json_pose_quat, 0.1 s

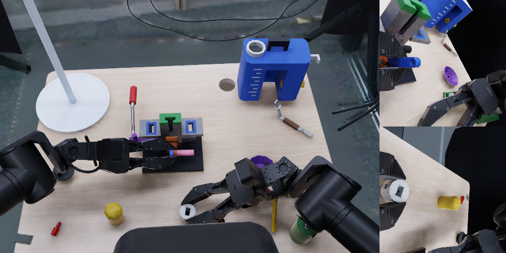R 333 -16 28, -15 85 -50, 98 17 -1, 38. L 473 25 68, 23 -86 -45, -87 2 -49, 16. Camera 19 0 906, 54 -3 -84, -5 -100 0
{"right": {"position": [0.333, -0.016, 0.028], "rotation": [0.386, -0.557, -0.662, -0.320], "gripper": 0.038}, "left": {"position": [0.473, 0.025, 0.068], "rotation": [0.185, 0.497, -0.691, 0.491], "gripper": 0.016}}

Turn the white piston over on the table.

{"right": {"position": [0.332, -0.016, 0.041], "rotation": [0.387, -0.559, -0.661, -0.317], "gripper": 0.000}, "left": {"rotation": [0.186, 0.497, -0.691, 0.492], "gripper": 0.000}}
